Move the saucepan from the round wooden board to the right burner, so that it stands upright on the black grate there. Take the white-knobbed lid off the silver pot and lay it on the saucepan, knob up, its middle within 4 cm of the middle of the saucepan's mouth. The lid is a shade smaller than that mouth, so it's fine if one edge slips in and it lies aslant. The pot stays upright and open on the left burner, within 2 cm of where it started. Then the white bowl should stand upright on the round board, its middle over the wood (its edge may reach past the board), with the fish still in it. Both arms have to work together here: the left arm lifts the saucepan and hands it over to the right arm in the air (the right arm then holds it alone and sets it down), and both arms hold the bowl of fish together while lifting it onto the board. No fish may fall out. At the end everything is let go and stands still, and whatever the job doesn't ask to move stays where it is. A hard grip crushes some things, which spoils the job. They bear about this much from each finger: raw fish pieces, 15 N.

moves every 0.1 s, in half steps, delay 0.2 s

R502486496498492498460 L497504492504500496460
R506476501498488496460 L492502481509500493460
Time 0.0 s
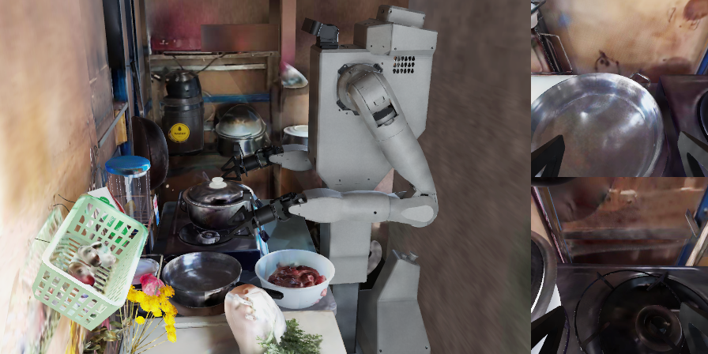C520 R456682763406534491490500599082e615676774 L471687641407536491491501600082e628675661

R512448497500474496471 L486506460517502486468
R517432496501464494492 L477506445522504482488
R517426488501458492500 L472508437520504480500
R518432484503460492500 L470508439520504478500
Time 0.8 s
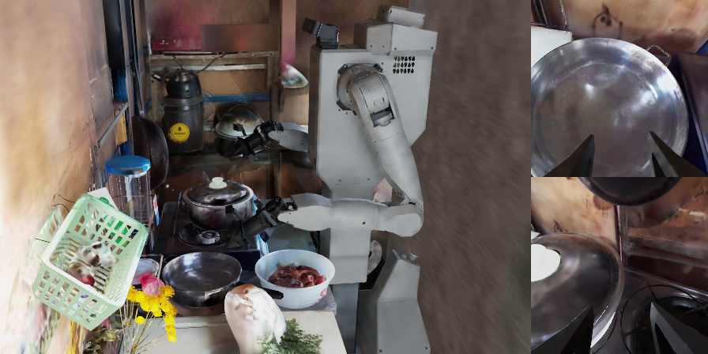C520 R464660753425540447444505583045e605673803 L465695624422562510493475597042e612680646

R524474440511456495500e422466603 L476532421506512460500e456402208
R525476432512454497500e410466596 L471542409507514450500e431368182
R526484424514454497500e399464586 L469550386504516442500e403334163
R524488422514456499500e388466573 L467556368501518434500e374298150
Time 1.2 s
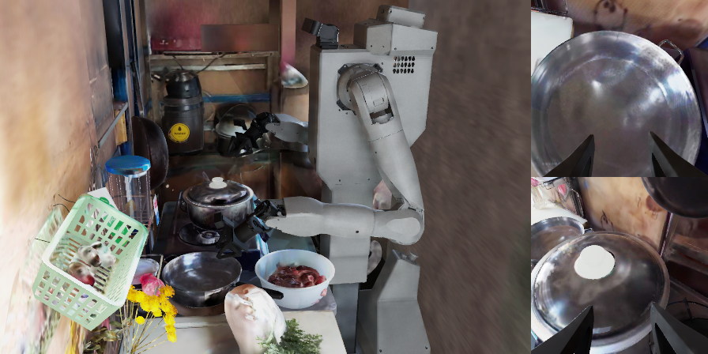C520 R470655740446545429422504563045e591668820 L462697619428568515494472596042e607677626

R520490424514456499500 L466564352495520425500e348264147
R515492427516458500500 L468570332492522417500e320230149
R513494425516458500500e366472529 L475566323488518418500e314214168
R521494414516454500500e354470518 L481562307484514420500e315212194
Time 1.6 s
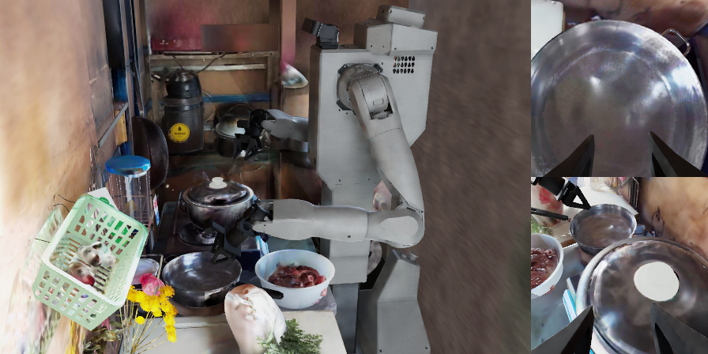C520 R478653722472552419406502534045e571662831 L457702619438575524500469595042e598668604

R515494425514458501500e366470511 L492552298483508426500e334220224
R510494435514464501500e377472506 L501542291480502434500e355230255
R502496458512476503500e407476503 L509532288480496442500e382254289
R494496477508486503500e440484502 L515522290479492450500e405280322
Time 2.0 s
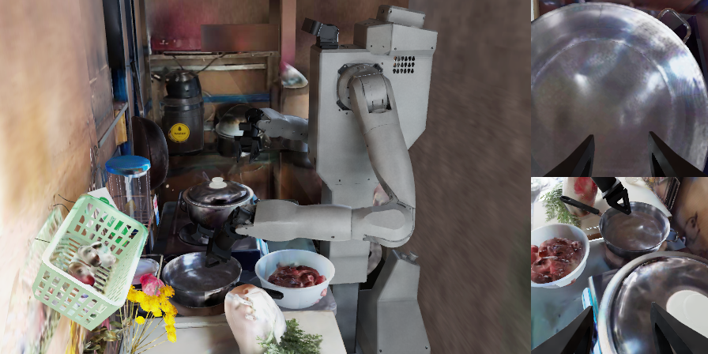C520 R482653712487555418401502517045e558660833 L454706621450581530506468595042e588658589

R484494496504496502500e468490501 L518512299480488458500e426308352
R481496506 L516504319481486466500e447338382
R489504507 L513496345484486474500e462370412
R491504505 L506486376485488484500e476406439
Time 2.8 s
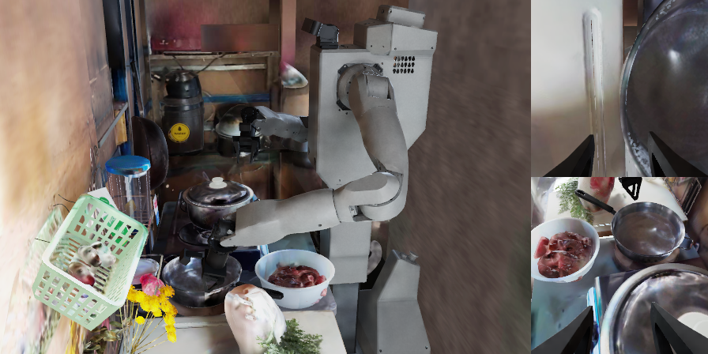C520 R482652709493558419400500509045e549658833 L455709591468593518494479598042e576631566

L499498512
L497496508
L497498506
L498498504
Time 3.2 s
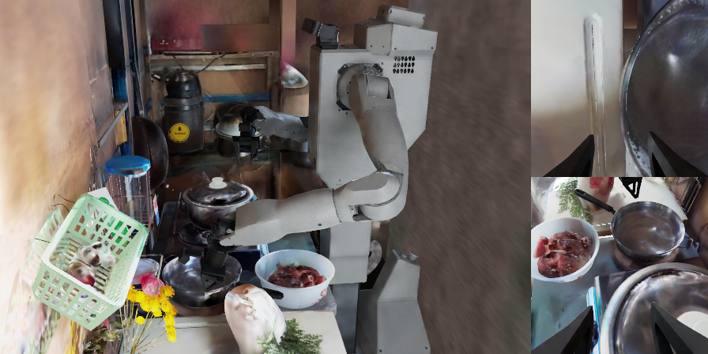C520 R482652709492558419400500510045e549658833 L456710592468593519495478597042e576631566

hold
hold
hold
L496510504
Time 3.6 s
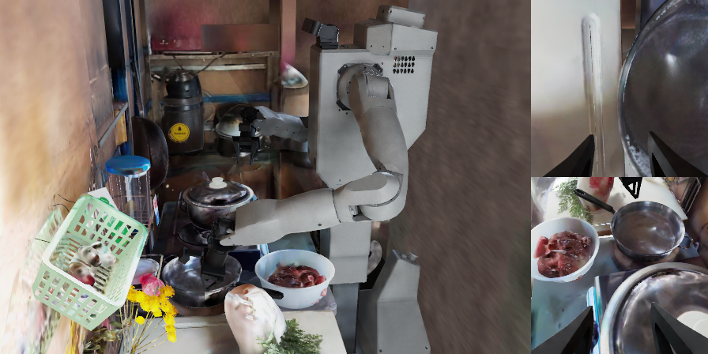C520 R482652709492558419400501510045e549658833 L456710593468593519495478597042e576632567

L491522507
L484540515
L480554516e465510511
L478558516e459506508
L471550511
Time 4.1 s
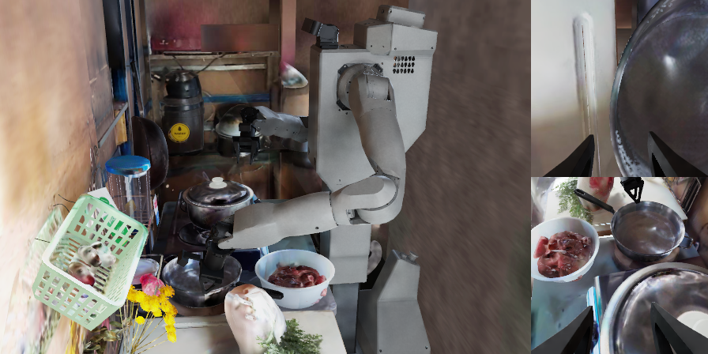C520 R482652709492558419400501510045e549658833 L454717596469593520496477597042e573635569

L462534498
L469534505
L487532511e473500505
L493524507e476490498
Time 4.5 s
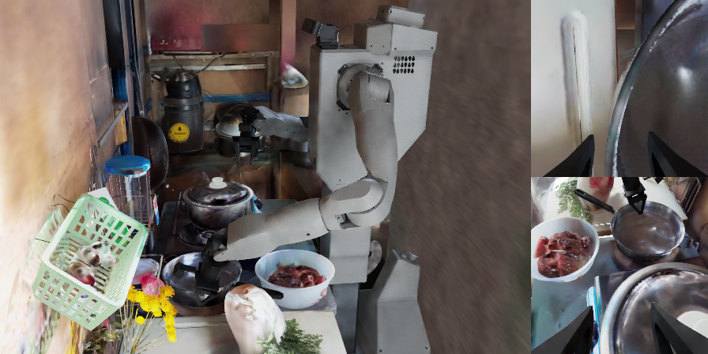C520 R482652709492558419400501510045e549658833 L449726598468592520496477597042e567637571

L490500495
L495500491
L502504496
L502504496
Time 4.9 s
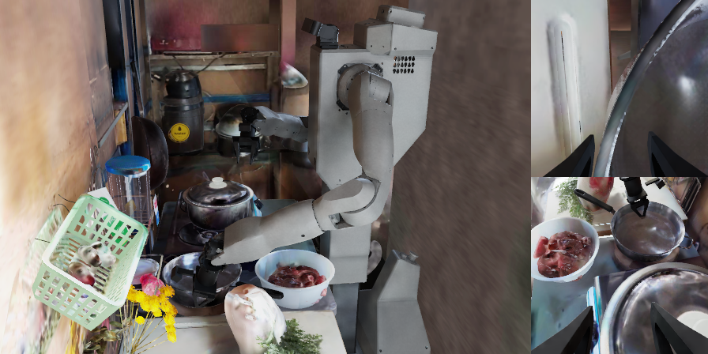C520 R482652709492558419400501510045e549658833 L448728600468592521496476597042e565637571

L502502498
L500502496
L500502496
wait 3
L500500500498500500460
L500500500500500500460
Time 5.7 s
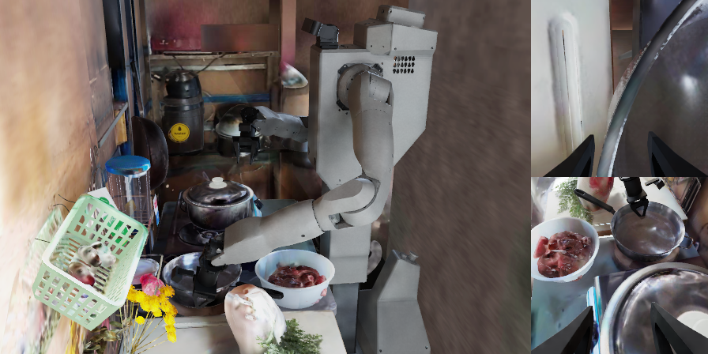C520 R482652709492558419400501510045e549658833 L448729599468592521496477597042e565637571

L500500502500500498474
L501500510504500498491
L501500510504500500491
L501500510504500500491
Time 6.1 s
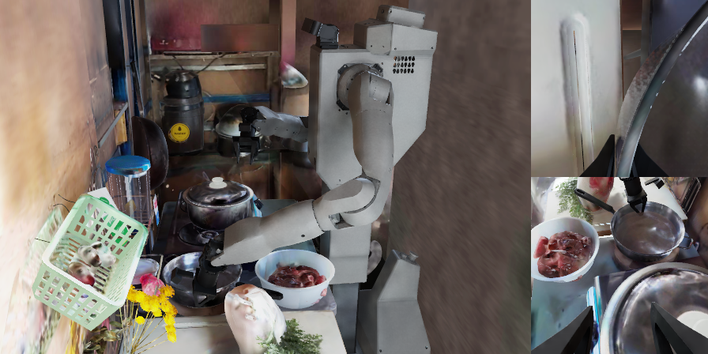C520 R482652709492558419400501510045e549658833 L448729597468593518495479598010e564637571

L501500508
L501500506
L502500504
L500500504
L502502504
L500500504
L500500504
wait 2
R501506488504498504500 L496492504
R502510476507496507500 L492482503
R507518450513490511500 L487460507
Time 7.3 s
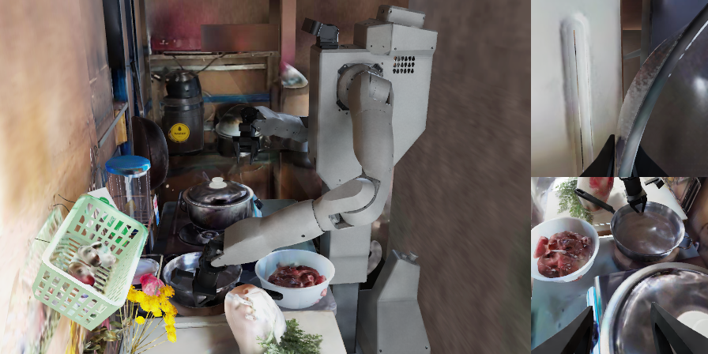C520 R482653709492558419400500510045e547658832 L448729597468593519495479598010e564637571

R503516432516486520500 L485442511e488466481
R502514422516486522500e414498459 L484418517e491454473
R500512420516486522500e412496453 L474390520499504506491
R498516419518486524500 L466370519501500510491
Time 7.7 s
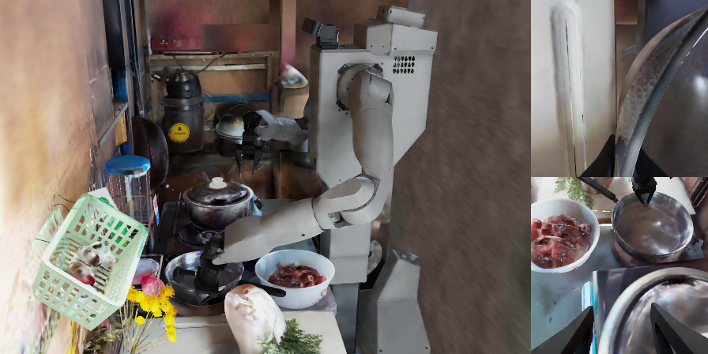C520 R485660697493566426400490501045e538658827 L452728601473595518494479598010e564634570

R499518413520484524500e410498433 L457356526507498513491
R503516410518482524500 L463348530504494517491e503438466
R501514412518484524500 L479352532502490520491e512430463
R500514414518484524500 L500362524496484524491
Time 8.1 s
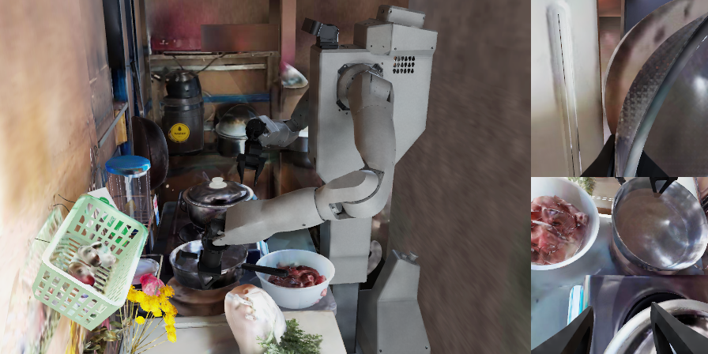C520 R486667683489575435403477489045e525660816 L453712605474595516493482598010e567627565

R507516410516486520500e505562372 L519374516491478525491
R521528406518484518500e498548379 L523390510489476525491
R524534402520482518500e479526387 L523402510492480523491
R518518419515486516500e479512411 L505418509494486520491
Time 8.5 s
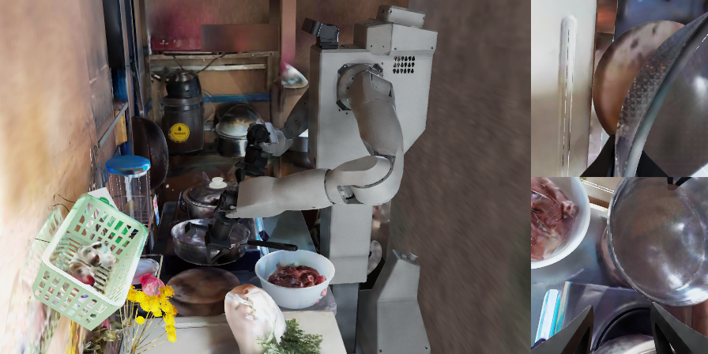C520 R485671669483581444410464477045e519664799 L460695610463593505480487597010e572617560

R502498444507492511500 L487428505496492518491
R490492479501498508500 L472438499496496516491
R492498495e499502492 L464444496498496516491
L464448494498498516491
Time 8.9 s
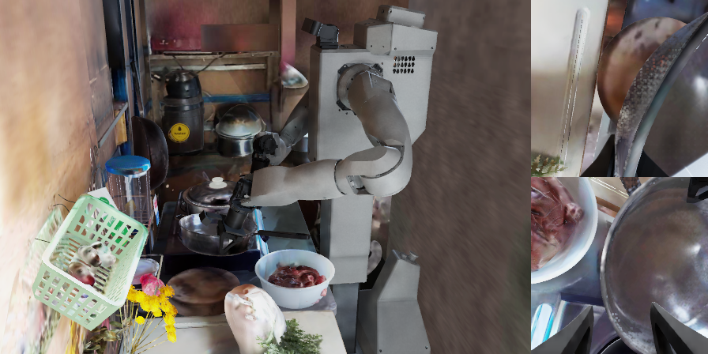C520 R488674658480584449414460468045e517667785 L466691612460592500475490596010e576611557

R504500498 L464448494501498514491
R504500498 L464448494501498514491
L464450496501500514491
L468458497501500512491
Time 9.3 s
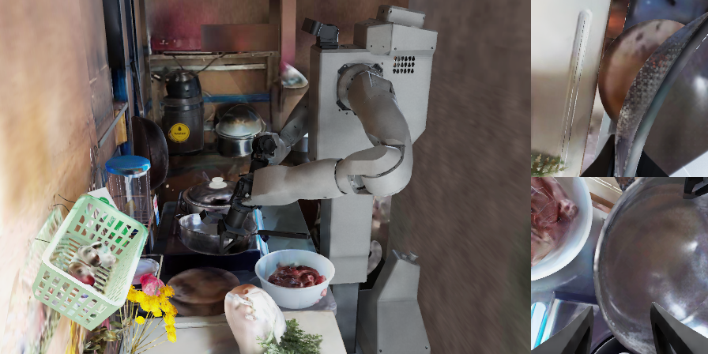C520 R487675658479584449414460468045e517667785 L465689611458591499475489596010e576611557

L480474498499498508491
L494492499
hold
hold
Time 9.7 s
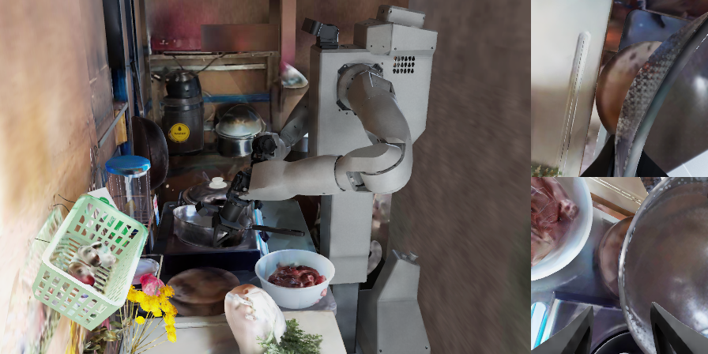C520 R488675658480584449414460468045e517667785 L461684611454589499474488596010e576610557

hold
R499510492
R495520487
R490540477e546532466
R489554471e560540458
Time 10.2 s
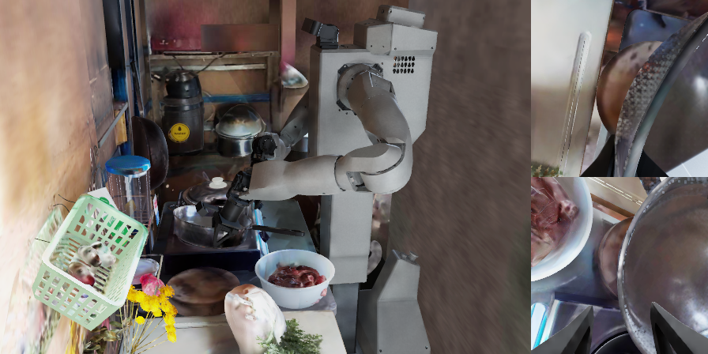C520 R486677656479583449415459467045e520670782 L461684611454589499475488596010e576610557

R498564464
R506566462501498494500
R493552469e544524460
R489544473e548524459
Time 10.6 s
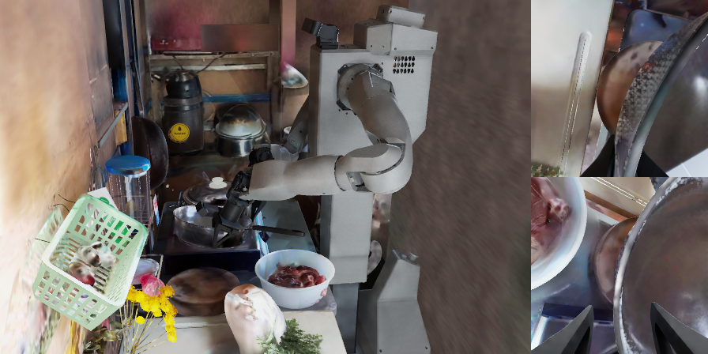C520 R485687651480584449415460467045e527674776 L461684611454589498474488596010e576610557

R498530478
R514526485
R502512496
R496504500e515506491
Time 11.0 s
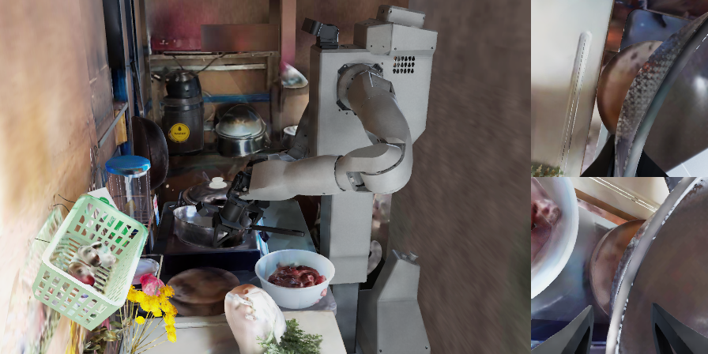C520 R484693646480584449415460467045e533677770 L461684611454589498474488596010e576610557

Re513506493
R504502498
R506504499
hold
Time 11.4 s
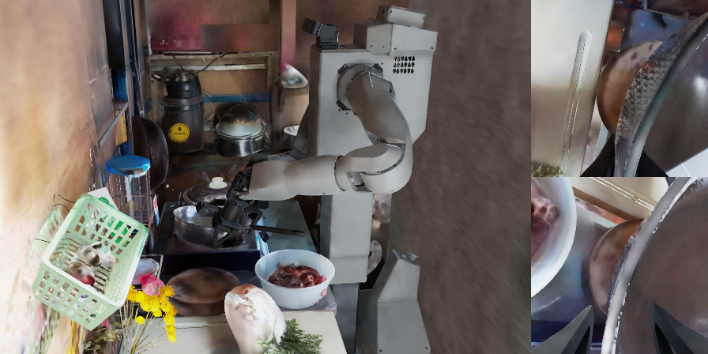C520 R482693646479583449415459468045e534678770 L461684611454589498474489596010e576610557

hold
R502502500500500500460
R502502500500500500460
R500500502500500500471
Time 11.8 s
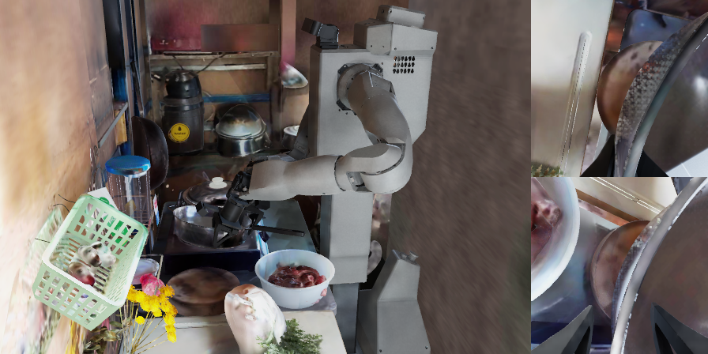C520 R482693646479584449415459468029e534678770 L461684611454589498474488596010e576610557

R496498500500500502492
R498498500500500502492
R498496500498500500492
hold
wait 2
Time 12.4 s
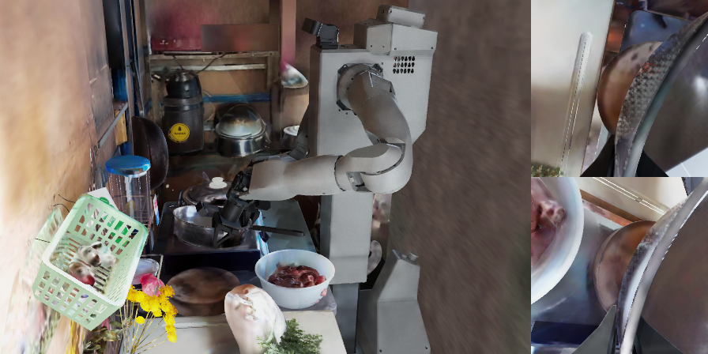C520 R483694646481584449414460467009e535678770 L461684611454589498474489596010e576610557

hold
L500500502502502500527
L500500502502502500527
L504504496498500498520
R492470481493498509492 L522530482491498491500
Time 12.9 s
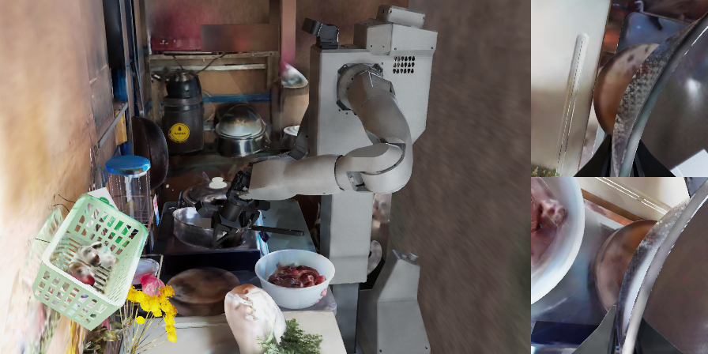C520 R485700649485587453412467467009e535678770 L458680613450586503476483596032e576610557

R467436469486502519492 L524536484493500489500
R456438474488504521492 L515520491497500494500
R471466491495502512492 L504508496
L510490497
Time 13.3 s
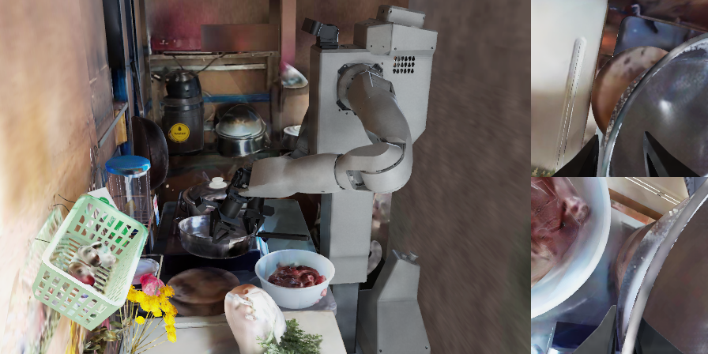C520 R483694646480584449414460468009e536678770 L460682611452588500475487596035e576609557

R520522506505498492492 L518474498
R520522504503498494492 L530448499
R504510502 L535428489
R488496503 L536422479
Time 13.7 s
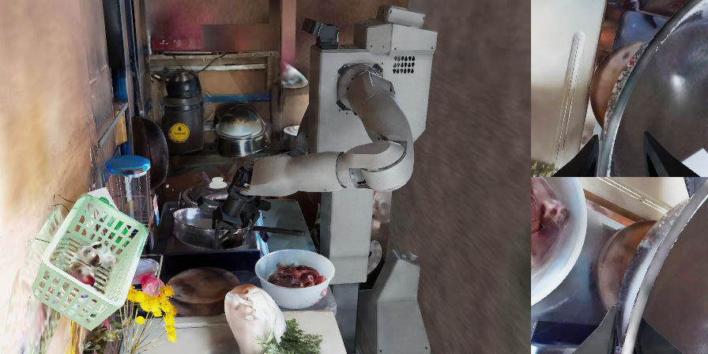C520 R486697647484585450413464466009e535678770 L465677613454589501475486596035e579603555

R484490500 L535426469
R490492499 L524448458
R498496498 L513466453
R504500498 L503484468
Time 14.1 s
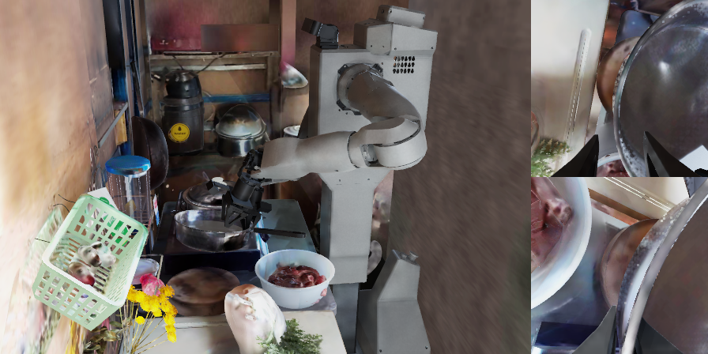C520 R484696647481585450414462467009e536678770 L471665610454589501476486596035e584592553

R504500498 L499494488
R504500498 L498498498
R504500498
hold
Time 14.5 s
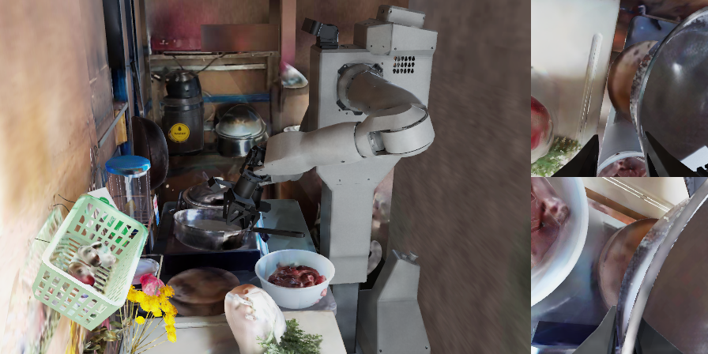C520 R484696647482585450414462467009e535678770 L472663606453588500475487596035e586586552

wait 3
R500496504502498500492
R501492506502494500492
R498482516502488502492 L509500491500504498500
R492474523502484502492e491496511 L520502484502510496500
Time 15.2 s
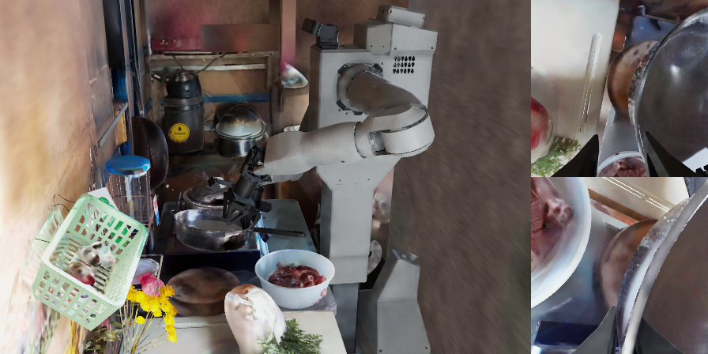C520 R485696647484585450414463465009e535678771 L471663606453588500475487596035e587584552

R487462533504478504492e478490518 L544506466503514490500
R482456536506476505492 L561512448501518488500
R484450545506468505492 L572520447499514488500
R479442550506466505492 L573522451499506490500
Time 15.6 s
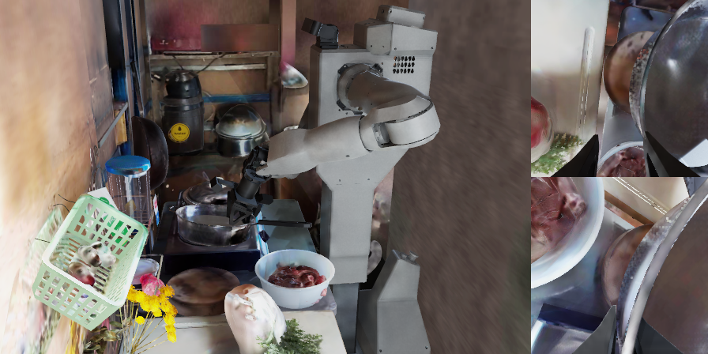C520 R485689652490586450422462450009e530676774 L478663604457590510486483598035e591576553

R471440553506466505492 L574528467
R468440555506468503492 L573532473502496498500
R468442561506468503492 L574536487502492500500
R469444565506468503492e426438559 L571536491502488500500
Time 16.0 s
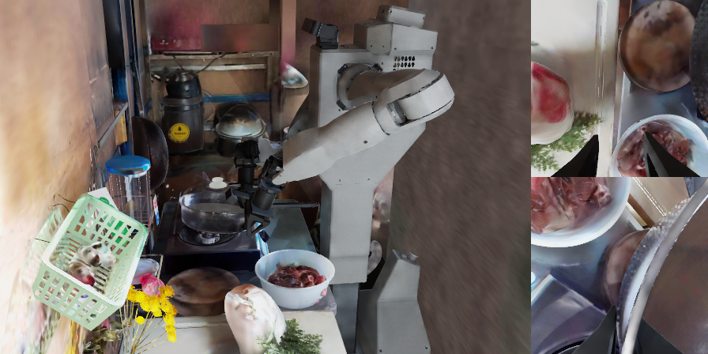C520 R483678662502588453440463429009e519669782 L491669595461591511487483598035e598562554

R470448575508468499492e422426573 L569536495502486502500
R465448589510466499492e426420577 L569538495502484504500
R459450609510468497492 L571540497502482504500
R457456614508474497492 L570540499502482502500
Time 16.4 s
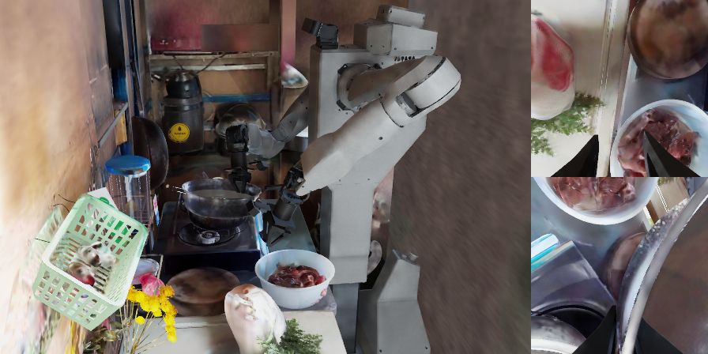C520 R480668675513591460464467413009e508658792 L505676594458590508477481595035e602555556

R466468621509480493492e472420604 L570538501502484502500
R476478624511482491492e477410612 L568538501504484504500
R475478634511482489492e489408615 L568540501504484504500
R468472646509484491492e503414615 L568542501502484502500e492496499
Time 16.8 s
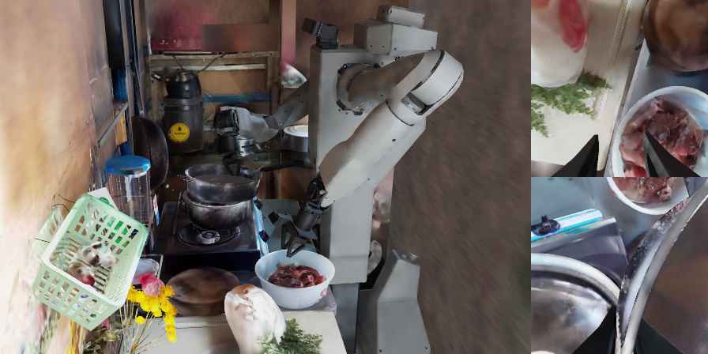C520 R475662694520592468482471406009e502645808 L519685593454589504466478591035e603553557

R464474645507492493492e517416614 L565544510502486502500e486508495
R470480646507496491492e529418611 L569550517504488502500
R480486645507500489492e541422611 L566556529504490500500
R484488645505504488492e554422608 L553554535504492502500
